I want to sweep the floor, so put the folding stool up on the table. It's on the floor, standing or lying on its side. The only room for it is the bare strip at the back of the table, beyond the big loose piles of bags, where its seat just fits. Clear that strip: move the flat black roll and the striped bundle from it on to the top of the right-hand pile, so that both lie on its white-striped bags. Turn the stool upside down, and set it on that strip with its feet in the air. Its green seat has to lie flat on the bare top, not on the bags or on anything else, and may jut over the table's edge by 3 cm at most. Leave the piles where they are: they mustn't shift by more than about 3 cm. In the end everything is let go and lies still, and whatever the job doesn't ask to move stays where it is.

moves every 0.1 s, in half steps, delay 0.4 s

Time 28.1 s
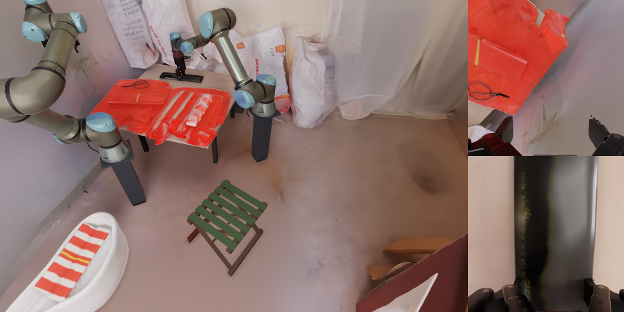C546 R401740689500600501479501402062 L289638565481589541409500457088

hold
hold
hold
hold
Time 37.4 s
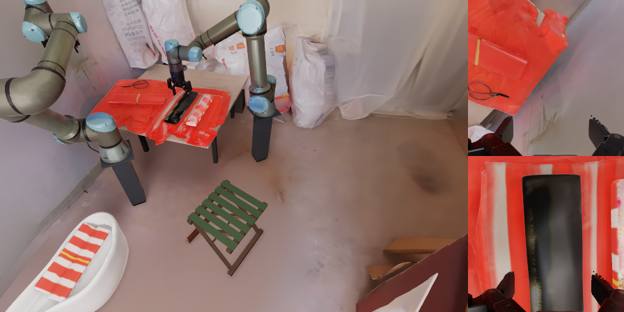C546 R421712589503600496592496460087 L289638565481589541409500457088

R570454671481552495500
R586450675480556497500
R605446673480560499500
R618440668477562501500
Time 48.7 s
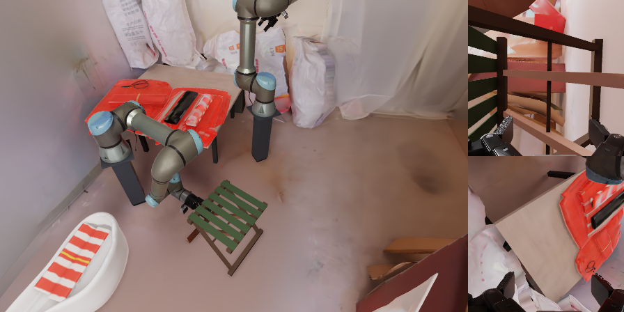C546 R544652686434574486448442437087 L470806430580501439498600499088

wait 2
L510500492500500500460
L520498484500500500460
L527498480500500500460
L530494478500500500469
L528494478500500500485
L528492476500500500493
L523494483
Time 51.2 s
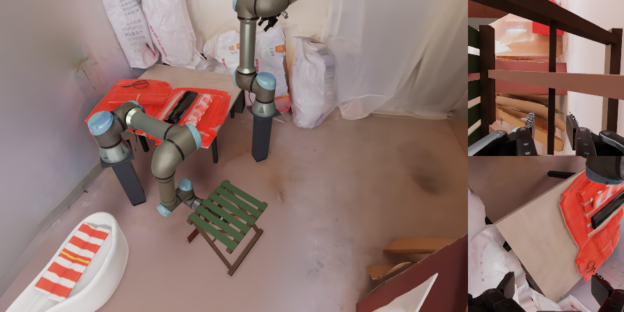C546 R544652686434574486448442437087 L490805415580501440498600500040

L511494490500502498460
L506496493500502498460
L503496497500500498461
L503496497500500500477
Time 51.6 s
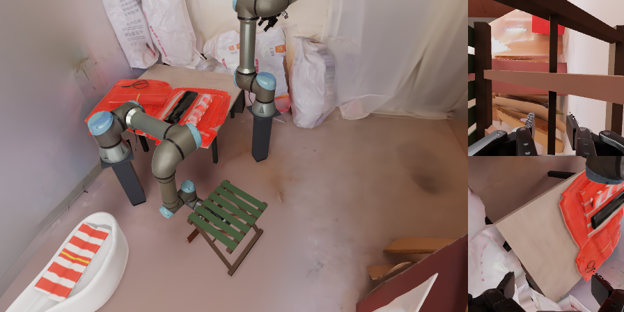C546 R544652686434574486448442437087 L493805413580501440498600500040

L502496499500500500492
L500496498500500500492
L502494499500500500492
L502494499
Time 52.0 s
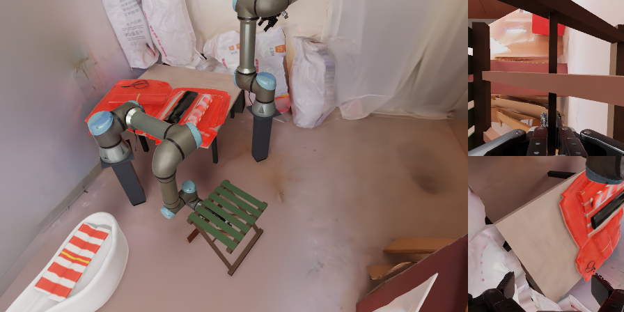C546 R544652686434574486448442437087 L494805412579501439498600500009

L501496496
hold
hold
hold
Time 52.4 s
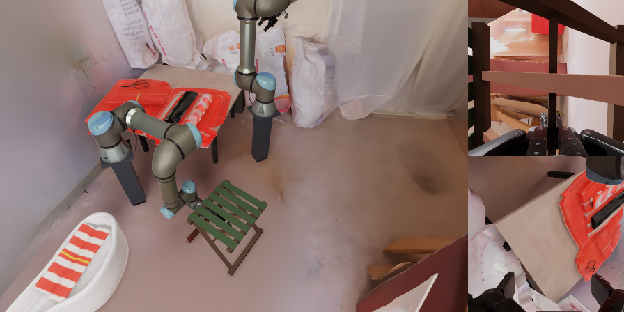C546 R544652686434574486448442437087 L493805412579502439498600500009

hold
L500486500
L500474500
L500466500
L500468500
L500468500
L500466500
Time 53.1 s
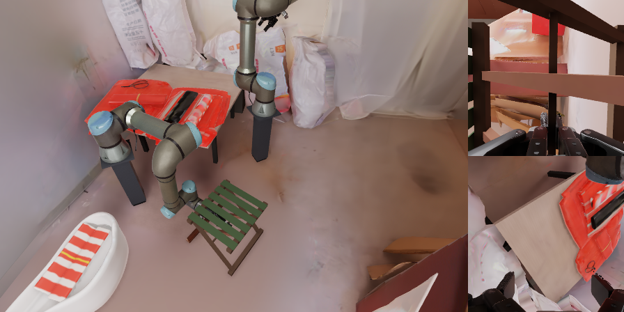C546 R544652686434574486448442437087 L494802412579501439498600500009

L500466500
L500468500
L500476500
L500488500
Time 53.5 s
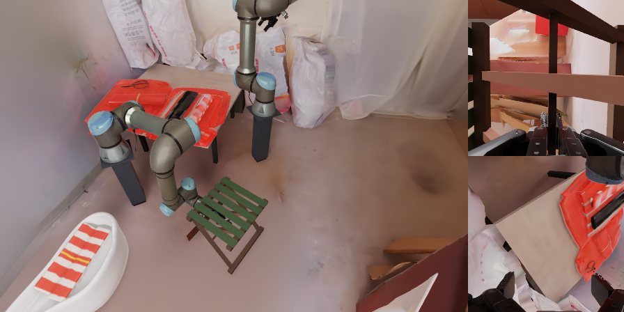C546 R544652686434574486448442437087 L494796412579501439498600500009

hold
hold
hold
L504494501500498500492
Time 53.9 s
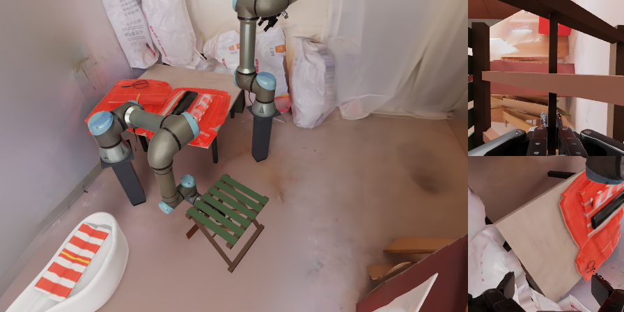C546 R544652686434574486448442437087 L494792412579501439498600500009

L515476499495496503492
L531450499492492506492
L548418497487490511492
L561392502483486512492
L568364508478484515492
L568342516473480516492
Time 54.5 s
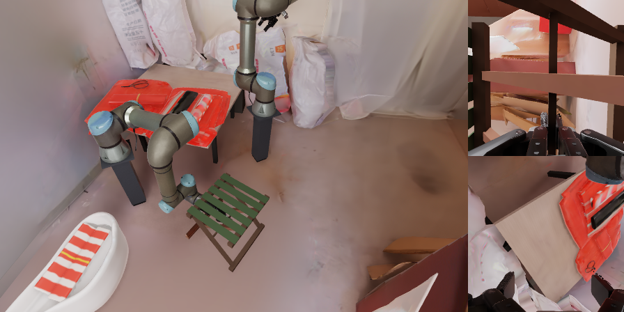C546 R544652686434574486448442437087 L497787412581502441496600497009

L563320528471478518492
L556304540467476519492
L544292556465476518492
L528284571463474518492
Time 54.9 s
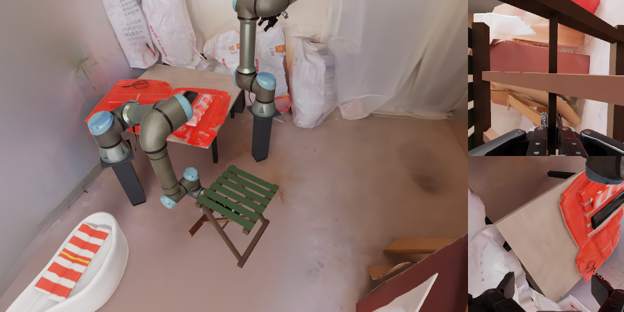C546 R544652686434574486448442437087 L509762414587502450487598482009

L508282586463472518492
L489284598461472515492
L470292610460472513492
L453304618460472511492
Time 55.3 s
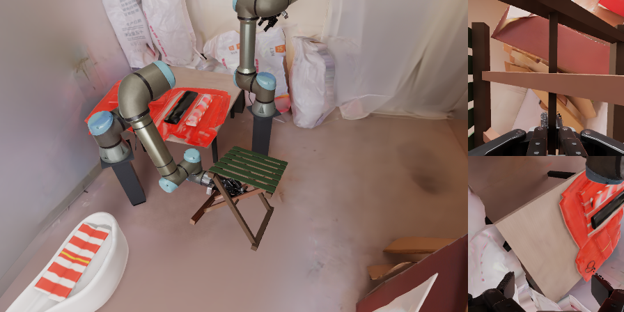C546 R544652686434574486448442437087 L516730422592503462481591462009

L437318625461472509492
L427338626463474508492
L419358623464476506492
L418380618468478505492
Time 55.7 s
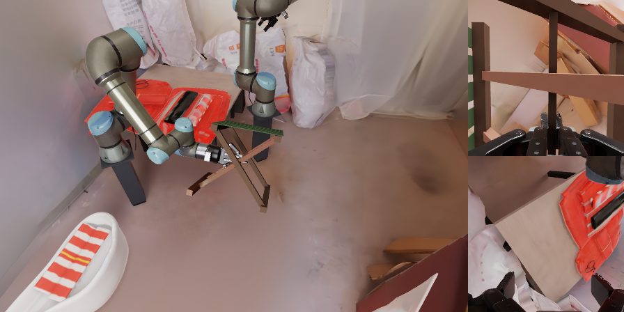C546 R544652686434574486448442437087 L512692441597504478482577438009

L419402606470480503492
L426422595475482502492
L436438577479486501492
L451458558485490501492
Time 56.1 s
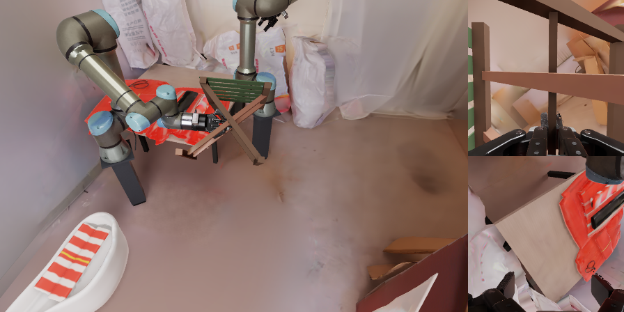C546 R544652686434574486448442437087 L496663466600505493492558419009

L469476534492494500492
L486492515
L497500503
hold
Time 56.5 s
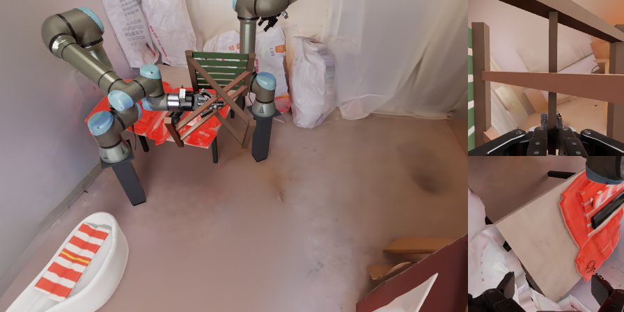C546 R544652686434574486448442437087 L485652479600505501498548412009

hold
hold
L502500507498498500492
L502500533492494500492
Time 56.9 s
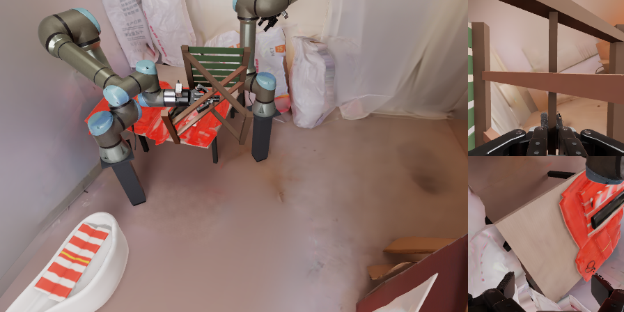C546 R544652686434574486448442437087 L484651481600505502500546411009

L503498573482486500492
L499498615472478497492
L493496649462472495492
L480496676454468493492
L465496699449464490492
L449492714446460485492
L430492724445456481492
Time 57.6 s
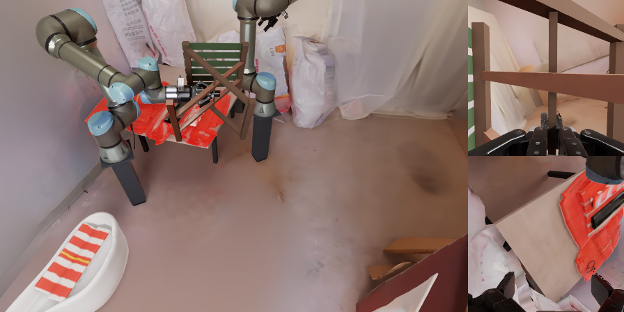C546 R544652686434574486448442437087 L483651502599505515513529405009

L411490724444456476492
L392492719445456472492
L376492707446456469492
L367492688450458468491
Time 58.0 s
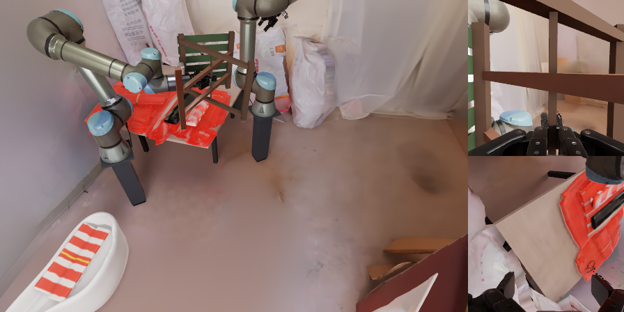C546 R544652686434574486448442437087 L475651535594505535535499406009

L363492667457460467492
L365492644462464468491
L375492620468468470491
L393492594474474473492
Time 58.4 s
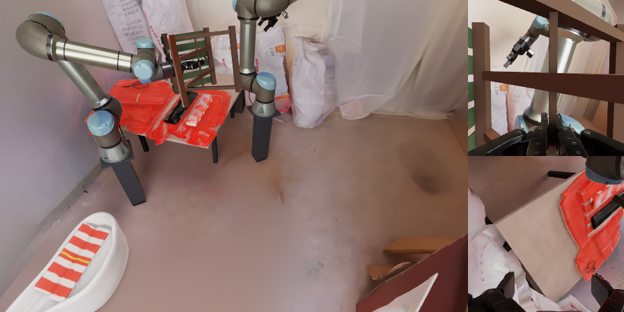C546 R544652686434574486448442437087 L451650577580505560556457429009

L416494566482480479491
L448494539489488487491
L477496517495494495491
L495496505
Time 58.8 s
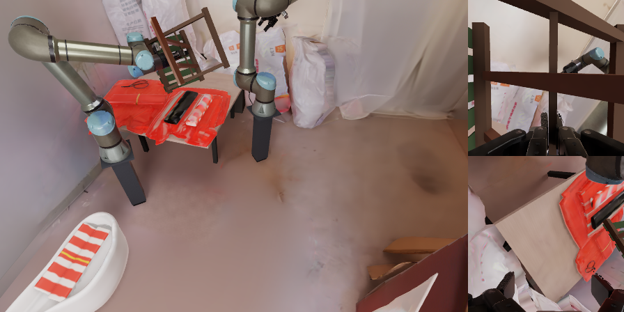C546 R544652686434574486448442437087 L431649596569505572558437449009

L500496502
hold
hold
hold
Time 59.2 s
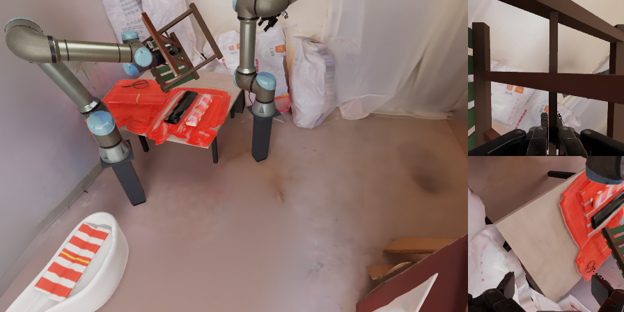C546 R544652686434574486448442437087 L424649601565505576557431455009

hold
L506496508499500498491
L519492531496496493491
L539492567490490483491
L557496604485484476492
L570506636481480469491
L576522662477476466491
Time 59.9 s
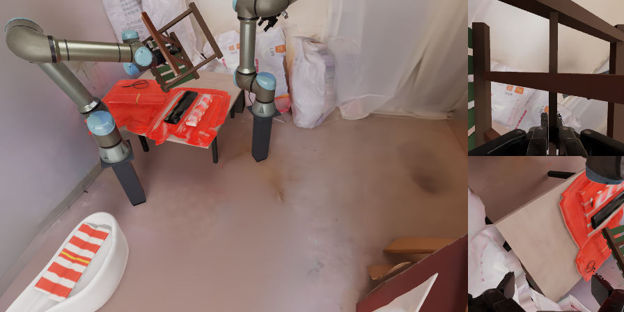C546 R544652686434574486448442437087 L426648603565505576556430456009

L576542681475474459491
L571566694475474457492
L562588698478474454492
L548608693480474456491
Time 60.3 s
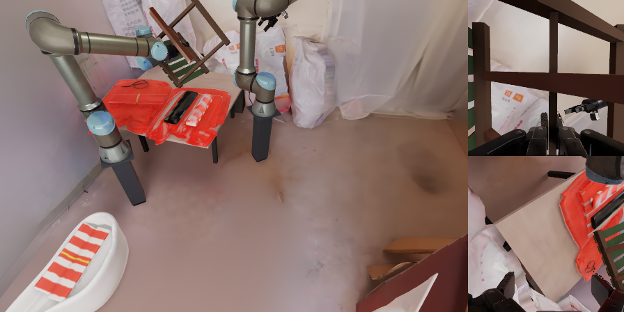C546 R544652686434574486448442437087 L437648625557503582547417471009

L531618678484476457492
L516622656487478462492
L504614630489482467492
L499594597492486473491
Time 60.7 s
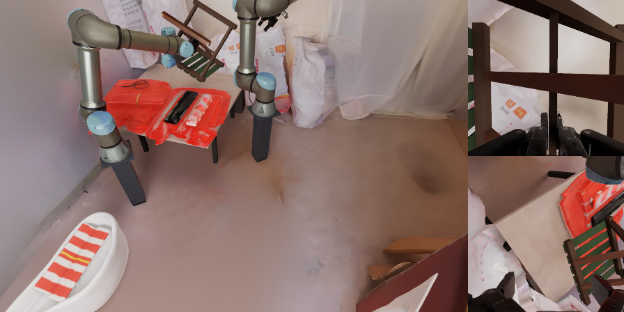C546 R544652686434574486448442437087 L450664664541501591521403491009

L496560561494492484491
L498528526498496493491
L498508508
L498504500
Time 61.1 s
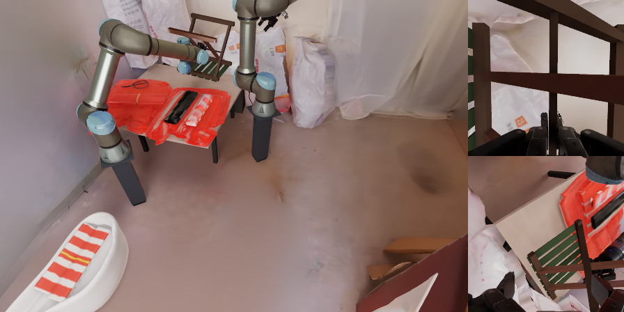C546 R544652686434574486448442437087 L452683686532500595502400499009

L498506500
L498504500
hold
hold
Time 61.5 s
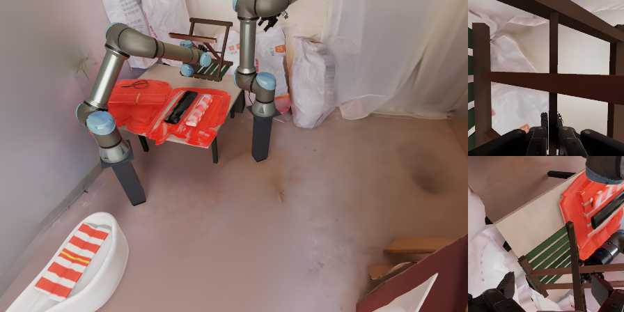C546 R544652686434574486448442437087 L452685688530499595500400499009

L498514500
L498526500
L498534500
L498530500
L498526500
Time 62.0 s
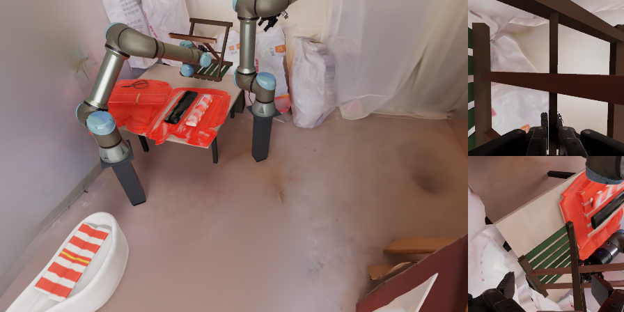C546 R544652686434574486448442437087 L451685688530500595500400500009

L496524499
L498518501
L498518501
L500516500
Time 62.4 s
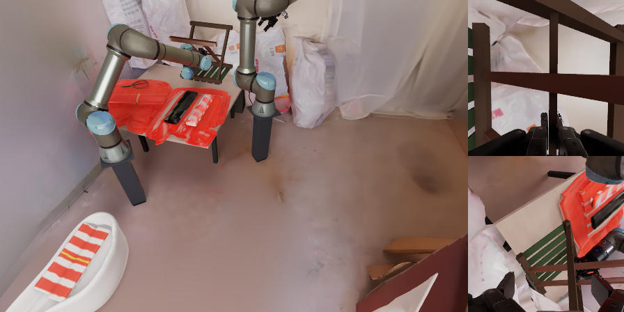C546 R544652686434574486448442437087 L451691687530500595500400500009

L500514500
L500514500
L500514500
L500514500
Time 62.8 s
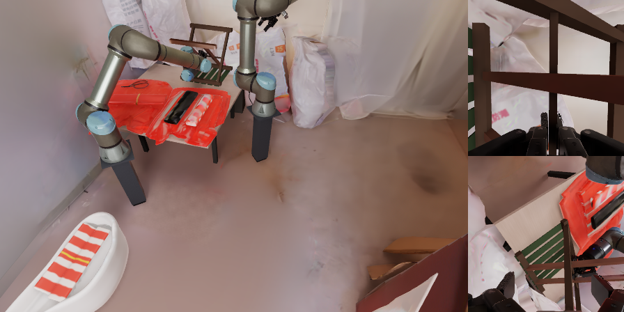C546 R544652686434574486448442437087 L451695688530500595500400500009

L500512500
L500510500
L500508500
L498508500
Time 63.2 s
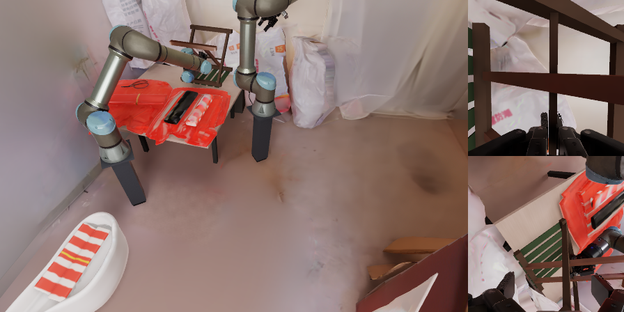C546 R544652686434574486448442437087 L451697688530500595500400500009

L500508500
L500508500
L500506500
L500504500
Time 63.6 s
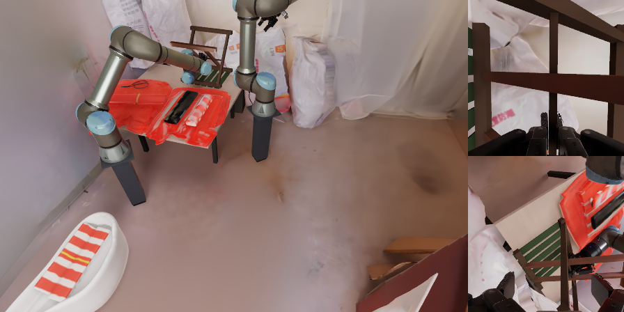C546 R544652686434574486448442437087 L451698688530500595500400500009

L500506500
L500506500
L500508500
L500506500
